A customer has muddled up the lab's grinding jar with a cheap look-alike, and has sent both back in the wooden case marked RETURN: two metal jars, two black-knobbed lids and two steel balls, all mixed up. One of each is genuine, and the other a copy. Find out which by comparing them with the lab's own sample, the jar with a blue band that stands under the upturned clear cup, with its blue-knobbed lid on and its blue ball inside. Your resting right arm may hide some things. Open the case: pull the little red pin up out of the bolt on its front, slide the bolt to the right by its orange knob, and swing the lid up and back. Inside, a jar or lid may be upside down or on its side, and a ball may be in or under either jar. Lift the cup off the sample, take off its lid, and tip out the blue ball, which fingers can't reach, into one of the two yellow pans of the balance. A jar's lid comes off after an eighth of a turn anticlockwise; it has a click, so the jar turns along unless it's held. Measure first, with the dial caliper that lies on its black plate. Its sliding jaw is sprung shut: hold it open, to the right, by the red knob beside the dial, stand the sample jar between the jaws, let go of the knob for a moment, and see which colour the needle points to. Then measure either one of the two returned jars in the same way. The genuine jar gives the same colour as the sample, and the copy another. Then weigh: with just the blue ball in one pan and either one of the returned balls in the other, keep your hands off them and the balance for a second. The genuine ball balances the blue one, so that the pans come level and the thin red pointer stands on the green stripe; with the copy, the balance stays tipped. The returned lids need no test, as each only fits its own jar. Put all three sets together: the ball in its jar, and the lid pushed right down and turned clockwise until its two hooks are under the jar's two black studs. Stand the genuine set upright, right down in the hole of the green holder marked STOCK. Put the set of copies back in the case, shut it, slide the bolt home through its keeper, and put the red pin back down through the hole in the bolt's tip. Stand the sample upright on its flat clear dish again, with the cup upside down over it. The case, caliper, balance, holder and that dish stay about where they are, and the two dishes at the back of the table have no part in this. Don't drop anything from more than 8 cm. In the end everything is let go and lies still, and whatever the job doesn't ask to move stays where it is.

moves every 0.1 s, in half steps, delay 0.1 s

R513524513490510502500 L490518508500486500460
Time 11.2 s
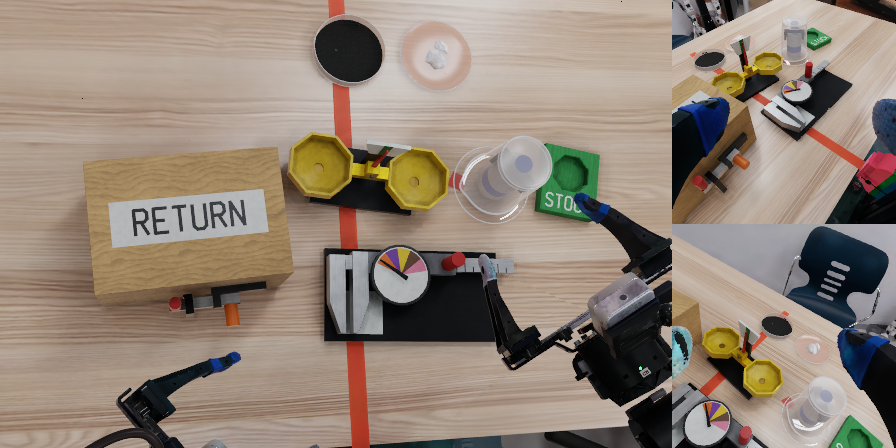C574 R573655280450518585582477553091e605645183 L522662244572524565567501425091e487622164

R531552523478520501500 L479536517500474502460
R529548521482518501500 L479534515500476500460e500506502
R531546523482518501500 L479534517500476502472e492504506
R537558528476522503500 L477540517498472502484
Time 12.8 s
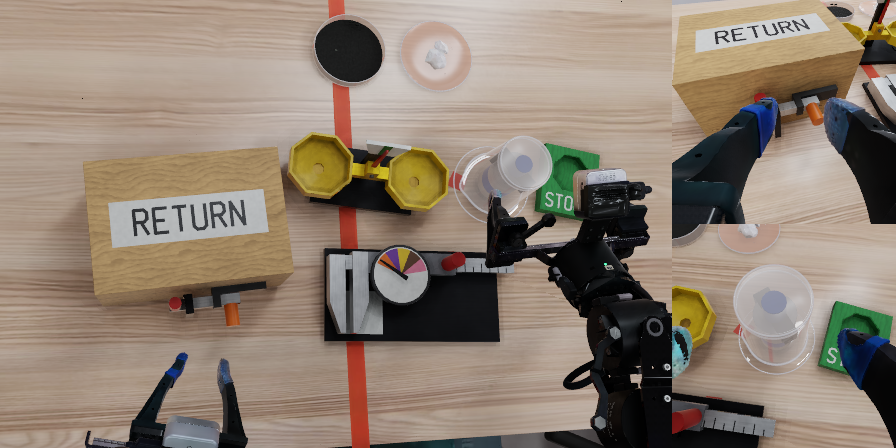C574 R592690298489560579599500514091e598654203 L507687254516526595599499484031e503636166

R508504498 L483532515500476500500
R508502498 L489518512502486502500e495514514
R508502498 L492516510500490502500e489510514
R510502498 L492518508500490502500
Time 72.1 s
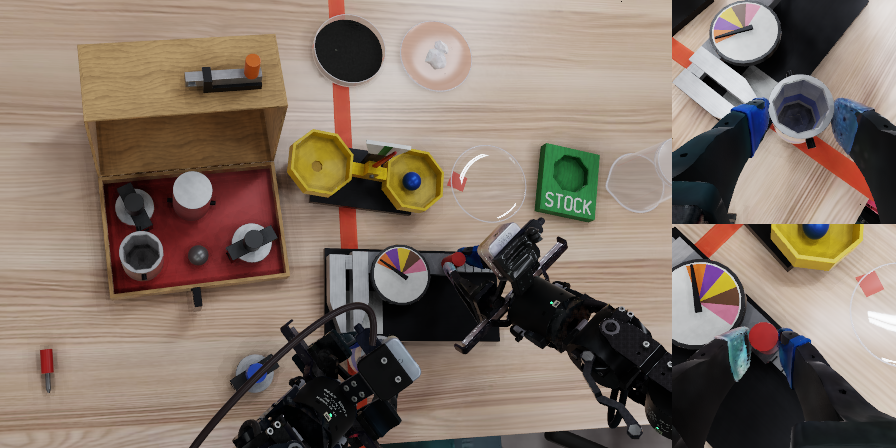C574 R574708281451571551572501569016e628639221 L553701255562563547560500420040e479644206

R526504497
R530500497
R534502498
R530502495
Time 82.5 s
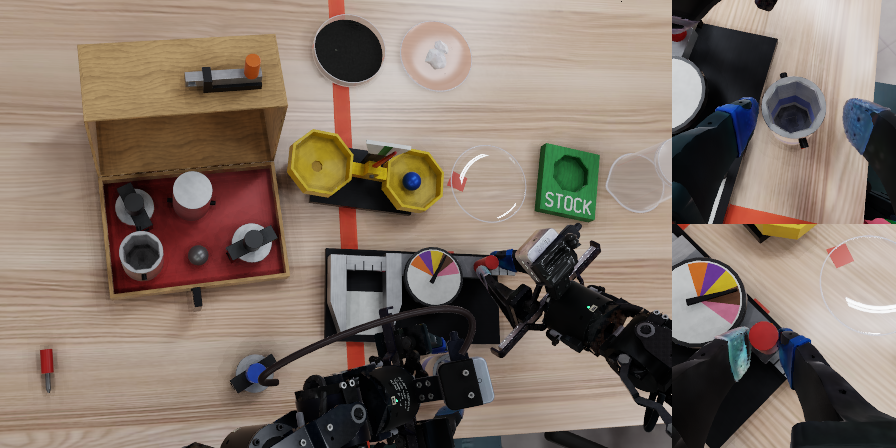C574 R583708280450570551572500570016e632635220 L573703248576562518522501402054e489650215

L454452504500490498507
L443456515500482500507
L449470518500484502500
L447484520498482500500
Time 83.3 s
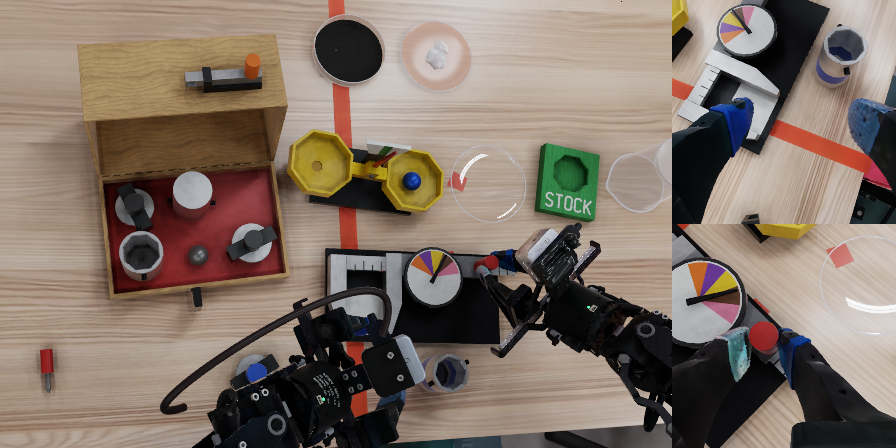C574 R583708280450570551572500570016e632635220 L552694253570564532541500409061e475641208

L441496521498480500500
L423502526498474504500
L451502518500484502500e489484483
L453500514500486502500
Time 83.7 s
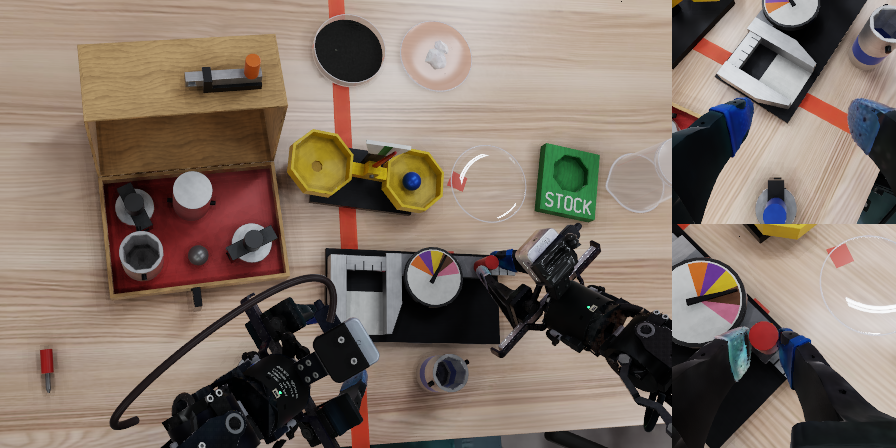C574 R583708280450570551572500570016e632635220 L541694257565564540553499415061e471636205

L441500521498480500500
L423502526498474504500
L447502518500484504500
L449502514500484504500
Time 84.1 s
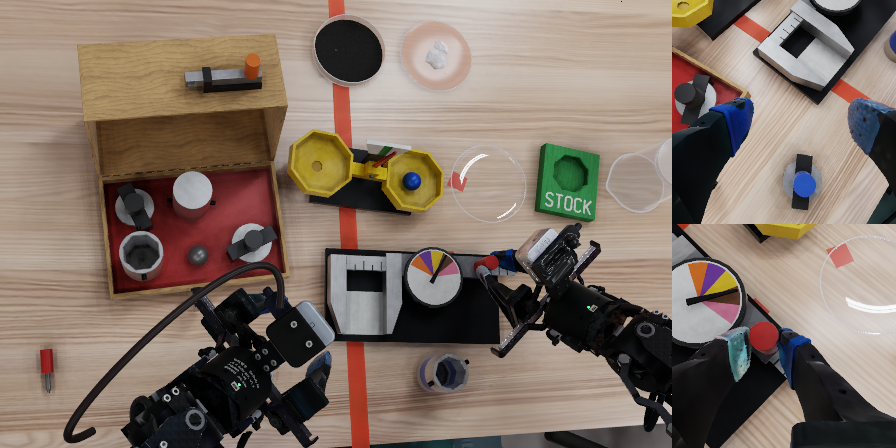C574 R583708280450570551572500570016e632635220 L531693261560565547563498422061e468632203

L435502521498478502500
L419504526498474504500
L447502518500484504500
L449502516500484504500
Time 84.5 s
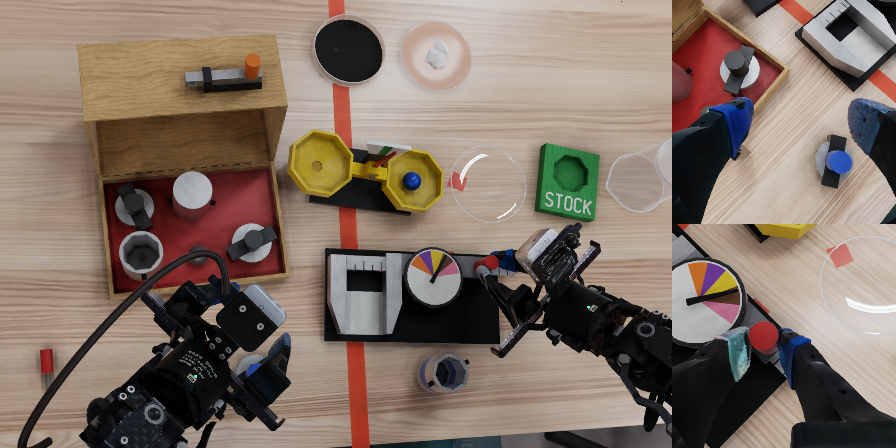C574 R583708280450570551572500570016e632635220 L520693265553566554572498431061e466628202

L435500521498478502500
L417502526498474506500
L447502518500484504500
L449502516500486504500e498496492
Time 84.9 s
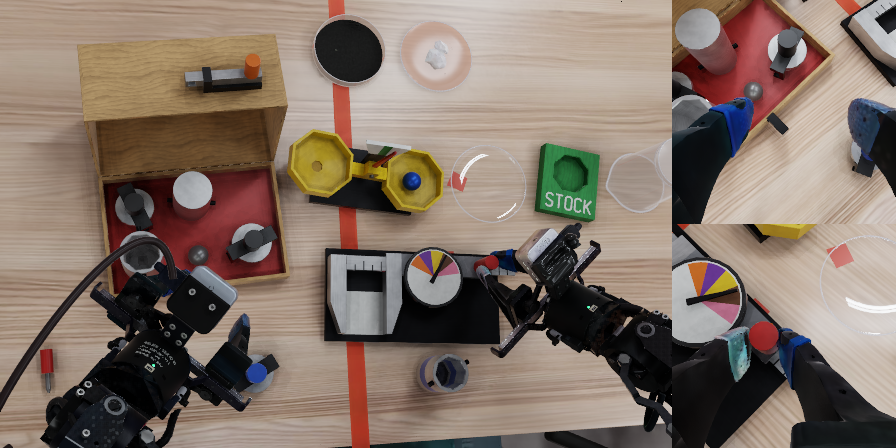C574 R583708280450570551572500570016e632635220 L509693268545567559581498441061e464625202

L437500519498480502500
L431500521498478502500
L449502514498484502500
L459508512500488502500
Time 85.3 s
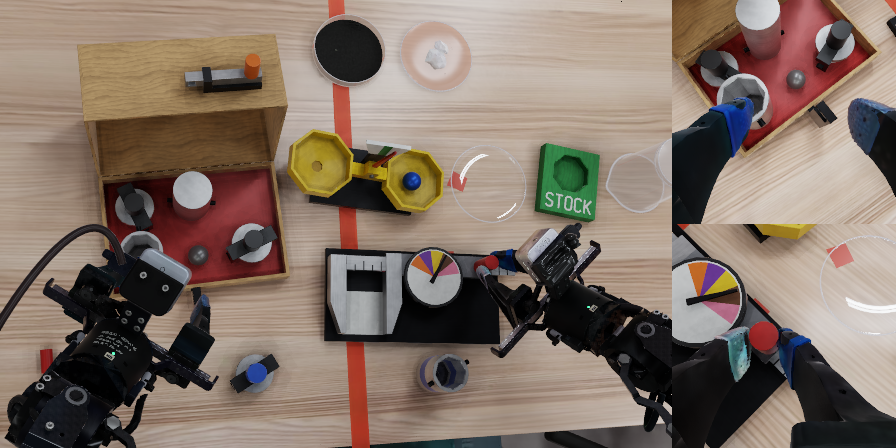C574 R583708280450570551572500570016e632635220 L499693272537568563587498451061e464624201

L467514510500490502500
L472516509500492502500
L480510509500494500500
L482508509502494500500
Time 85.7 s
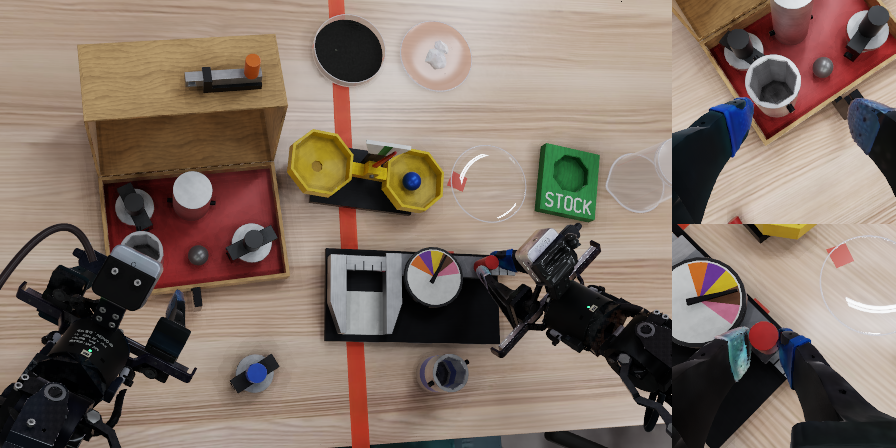C574 R583708280450570551572500570016e632635220 L493697273532569564590499456061e464625201

L484506509502494500500
L486506507
L484504509500496502500
L484506509500494502500
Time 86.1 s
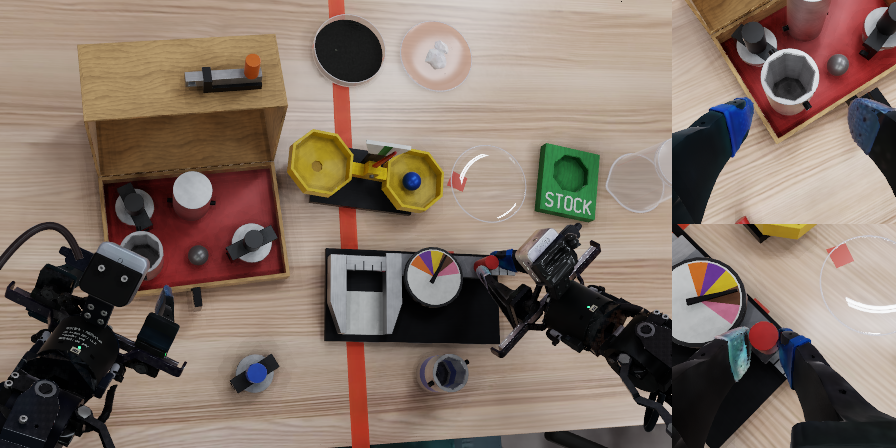C574 R583708280450570551572500570016e632635220 L490698274530569566591499459061e465626201

L490504508
L494500504
L496498504
L496498504
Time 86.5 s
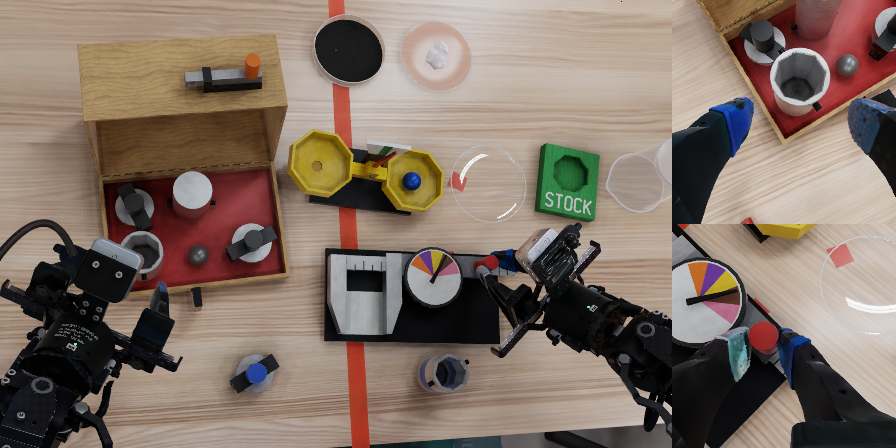C574 R583708280450570551572500570016e632635220 L489699275529569566592499460061e465628201

L496498502
L496498504
hold
L502512508
L505524514
L513534523
L515536529
L511524523
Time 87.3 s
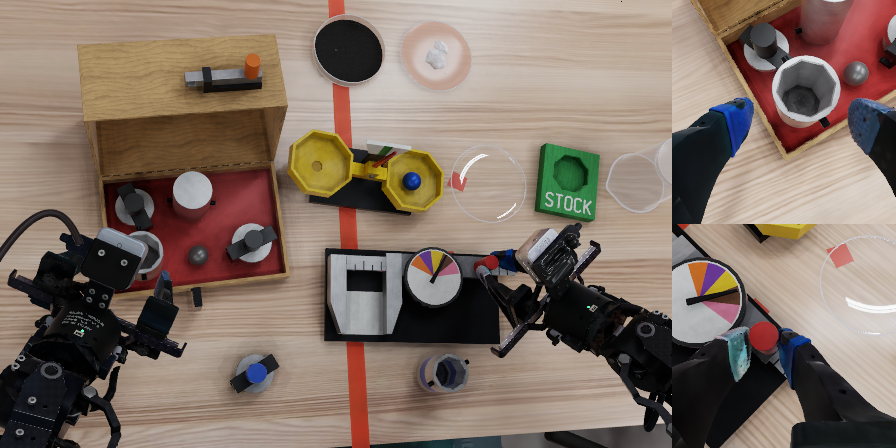C574 R583708280450570551572500570016e632635220 L490702278528569567592499462061e468632203

L505516512
L502510504500502500460
L504504500500502500460
L502502500500500500460
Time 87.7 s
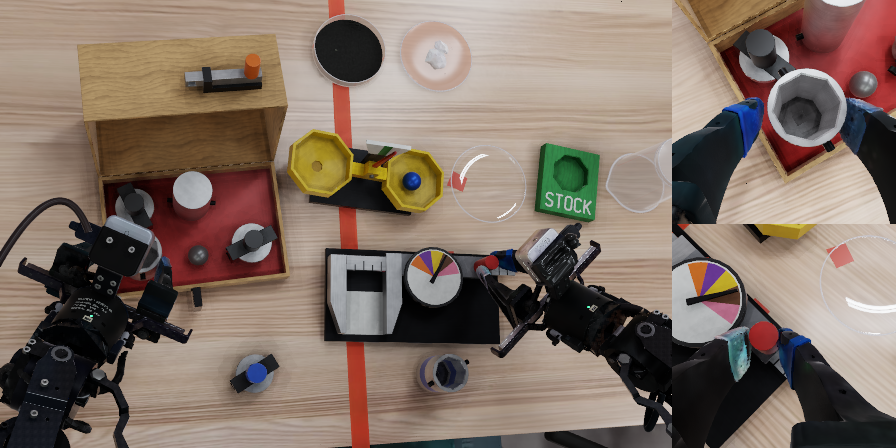C574 R583708280450570551572500570016e632635220 L491706281529569567592499462045e470636206

L502502500500500500460
L502500500500500500460
L502500500500500500460
L502492500
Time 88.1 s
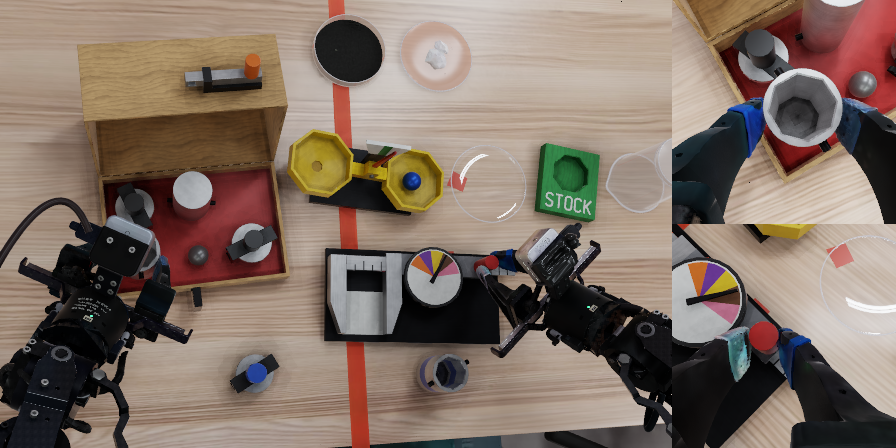C574 R583708280450570551572500570016e632635220 L491706281529569567592499461043e471636206

L500484500
L502464500
L496448500
L491428472502508500490
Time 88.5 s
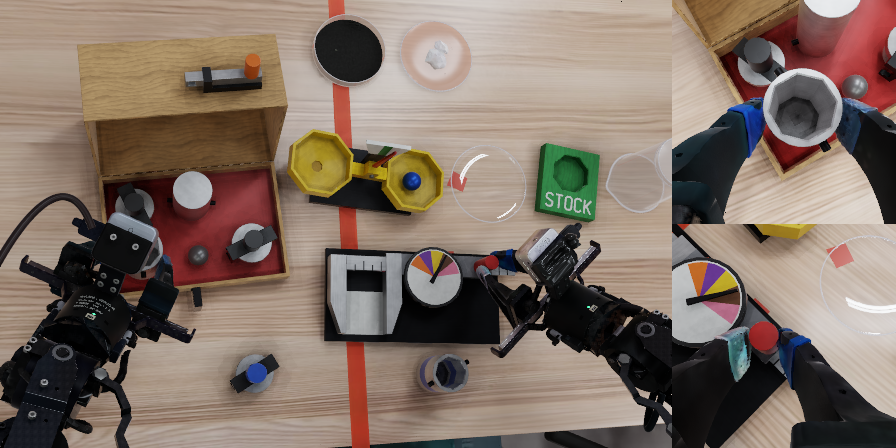C574 R583708280450570551572500570016e632635220 L492703281529570566592499461043e469634205

L487416441502516500490
L500420424502520502490
L524428419500522500490
L553460432498520498490
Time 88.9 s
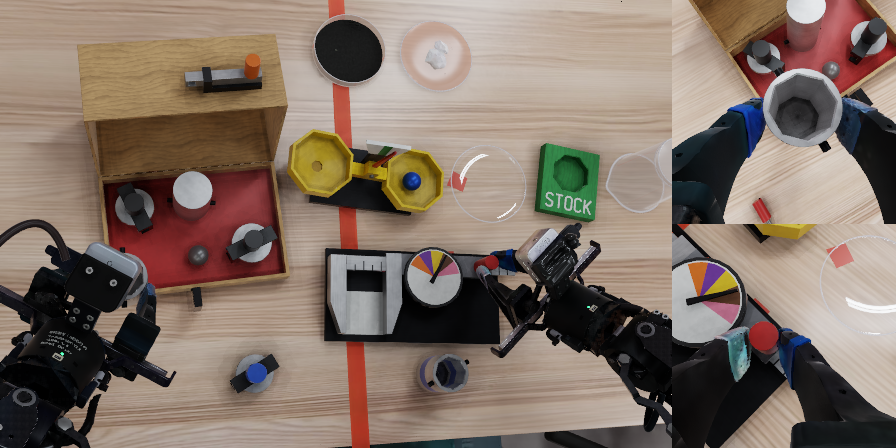C574 R583708280450570551572500570016e632635220 L489688272533568565589501455043e461615201

L566490451496518500490
L576498461498514496490
L547500474500508498490
L547500476500508498490
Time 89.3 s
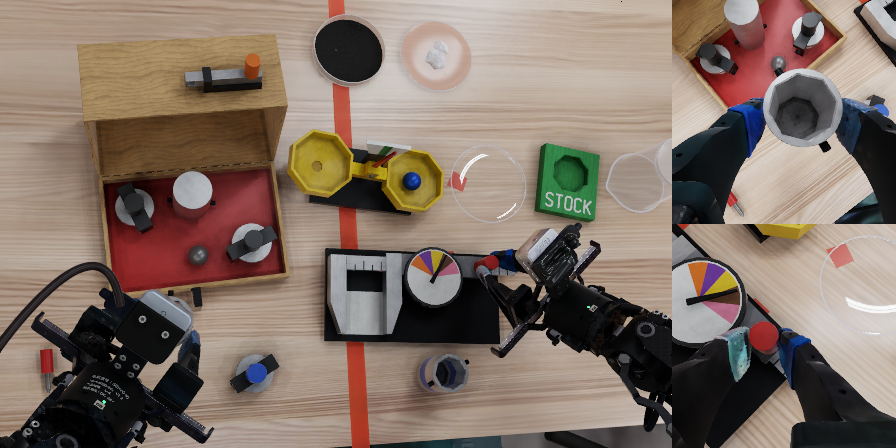C574 R583708280450570551572500570016e632635220 L501683261541569560583500444043e459606204

L557502473500510500490
L576502467500512496490
L549498480500508496490e507530476
L547498484500506498490e509532474
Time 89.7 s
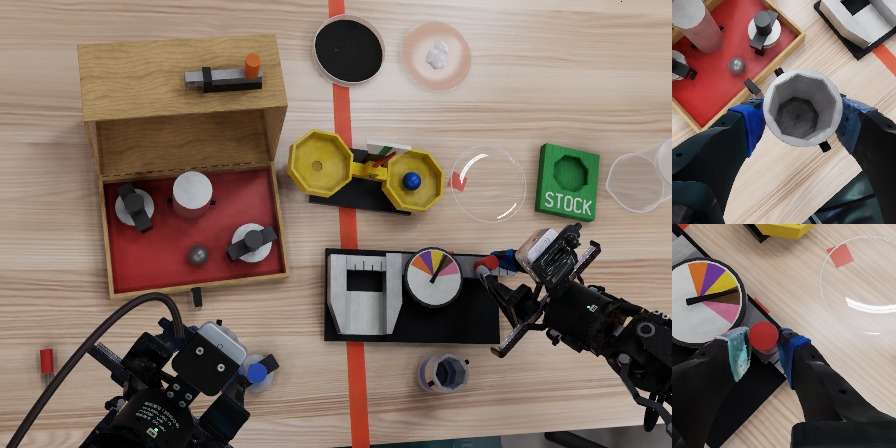C574 R583708280450570551572500570016e632635220 L510685255544570557579500439043e460610201

L557500479502510500490
L578500468500512496490
L549496484502508496490
L548506492502508496490
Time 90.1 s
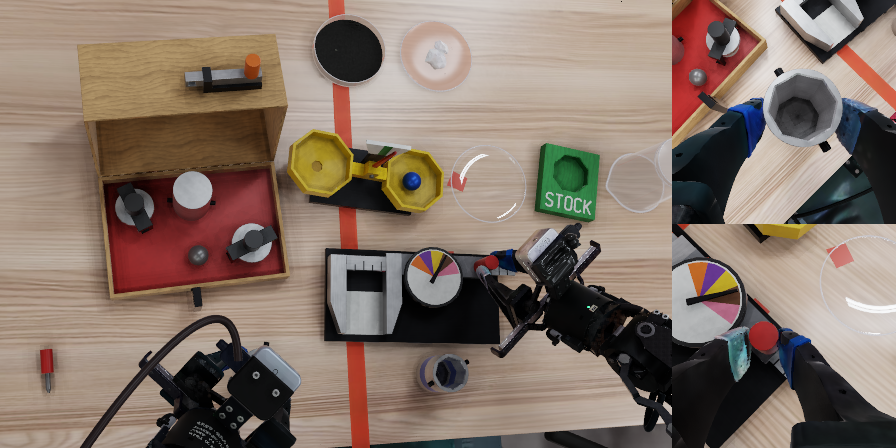C574 R583708280450570551572500570016e632635220 L522686250548570553575499434043e463619196

L558518495502510500490
L575522489500512498490
L544512496500508498490
L538520506500508498490
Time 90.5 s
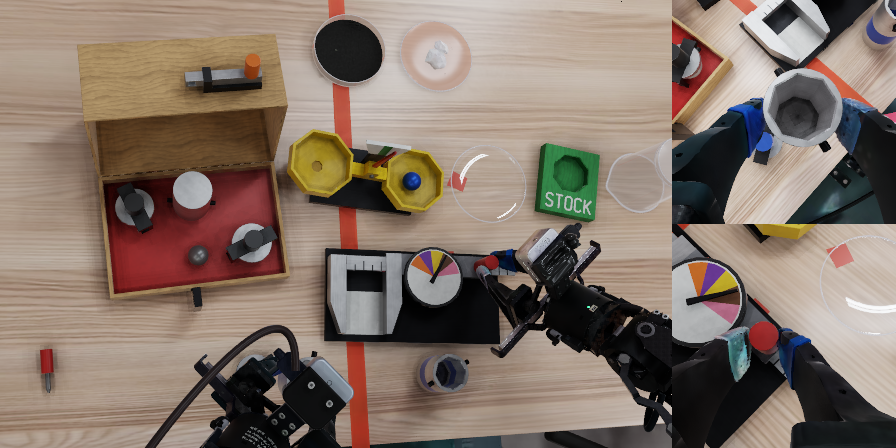C574 R583708280450570551572500570016e632635220 L534689248552569551571499429043e468629194

L543536514502510500490
L555540515500512498490
L536528510500508500490
L528522509502506500490
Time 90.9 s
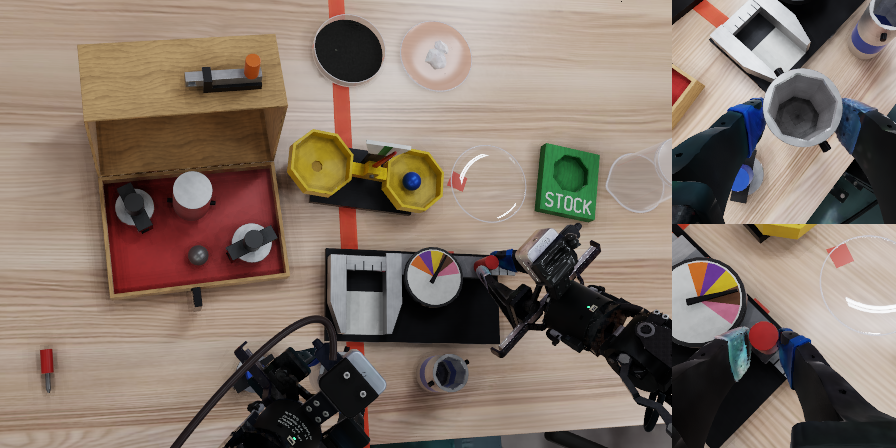C574 R583708280450570551572500570016e632635220 L542695250555569547566499425043e474638195

L528522507500506500490
L530520507500506498490
L522516507
L518512505500504500490
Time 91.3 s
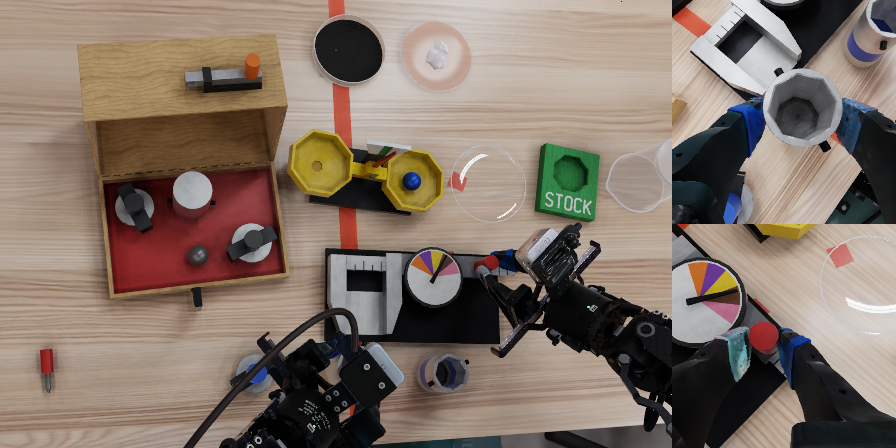C574 R583708280450570551572500570016e632635220 L547700252556569546564499423043e479643197

L516508505
L514508505502504500490
L512508505
L514508505500504498490
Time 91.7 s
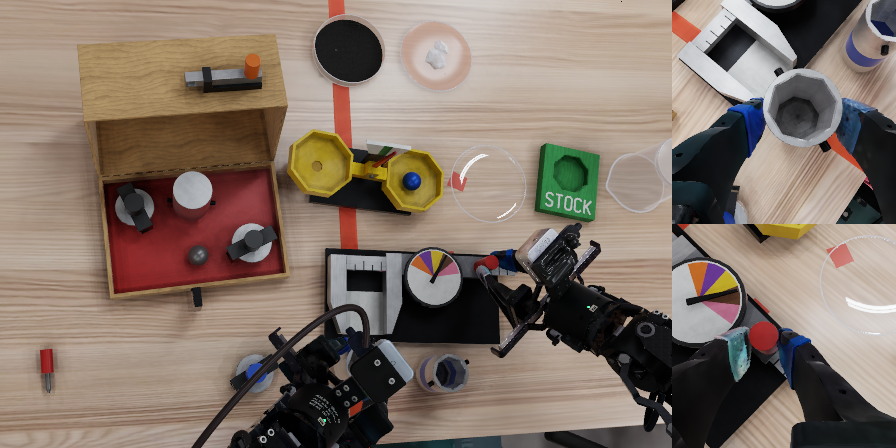C574 R583708280450570551572500570016e632635220 L550702253557569545562500422043e481645198

L514506505
L508504502
L506500500
L504498500
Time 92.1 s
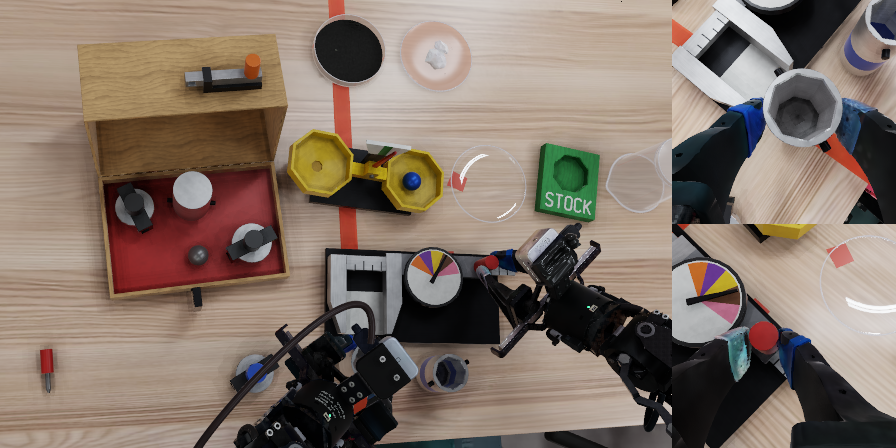C574 R583708280450570551572500570016e632635220 L551704253557569544561499421043e483646199

L504496500
L502496502
hold
L506500510500502500490
L507504518
L509504522498500502490
L509504520
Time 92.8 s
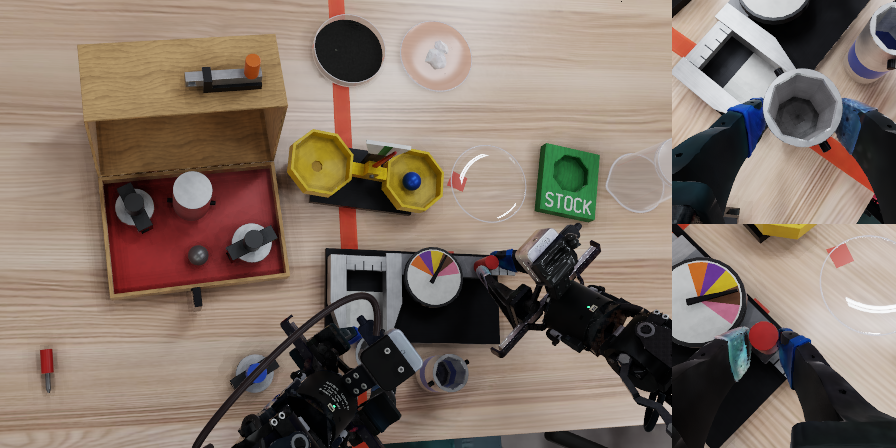C574 R583708280450570551572500570016e632635220 L552704256558569543560500420043e484647201

L506502532
L502502536
L499502530
L501500526
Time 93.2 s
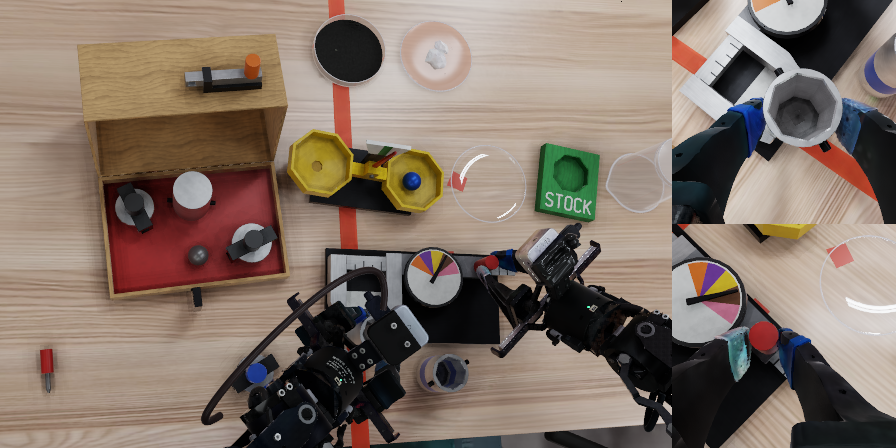C574 R583708280450570551572500570016e632635220 L554705261558570542560500420043e486649205

L501500524
L501498522
L501498520
L501498516
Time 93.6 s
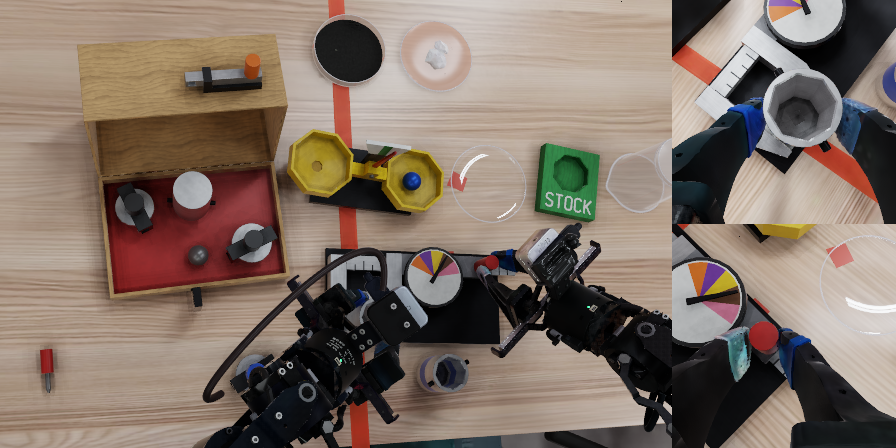C574 R584708280450570551572500570016e632635220 L554705265557570542560500420043e487650208

L502502510
L500506504
L502504502500500500516
L502500502500500500516
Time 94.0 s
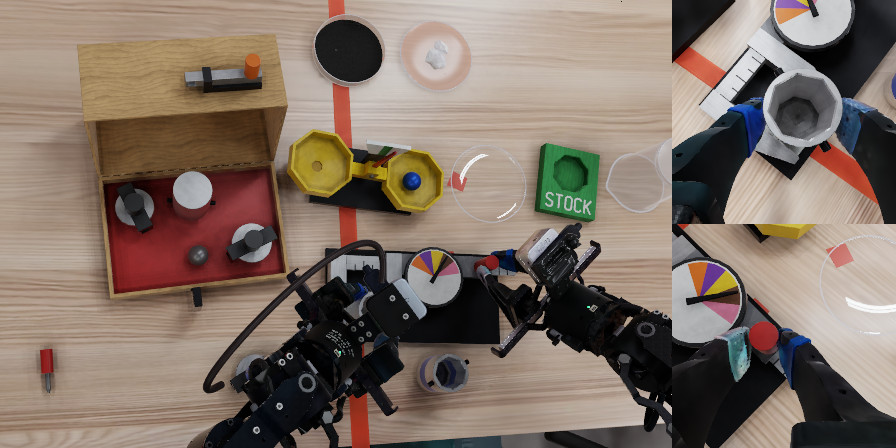C574 R584708280450570551572500570016e632635220 L554706266557570543560500420043e488650209

L502498502500498500514
hold
hold
hold
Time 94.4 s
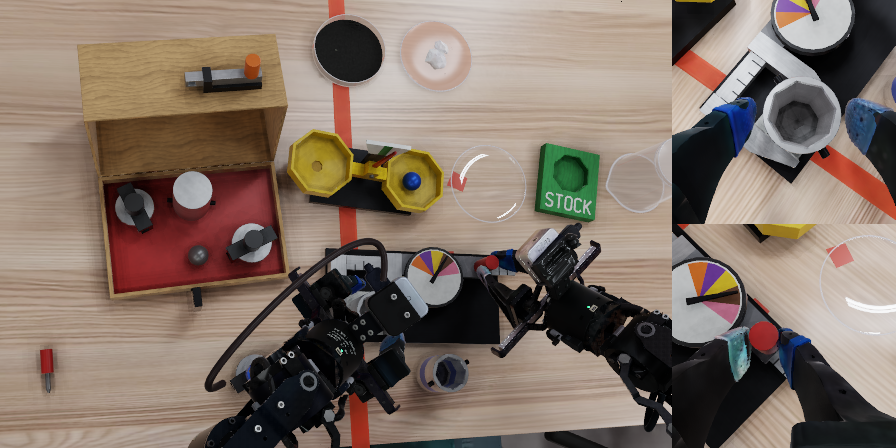C574 R584708280450570551572500570016e632635220 L554706267557570543560500420057e489651209

hold
R496498502
R492498504
R492498504500500500514
R494498502500500500513
R496496502500500502510
R488492503
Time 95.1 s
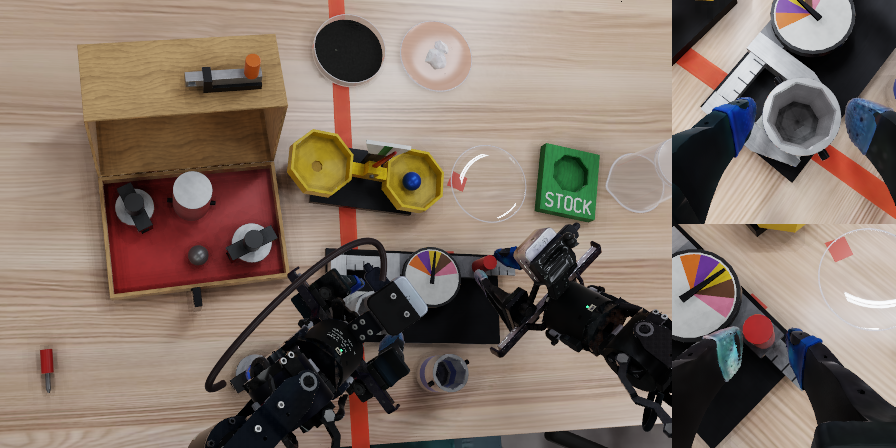C574 R584708280452572551572499569027e632635220 L554706267557570543560500420057e489651209

R490492504
R490492504
R490494502
R492496502
R494496502
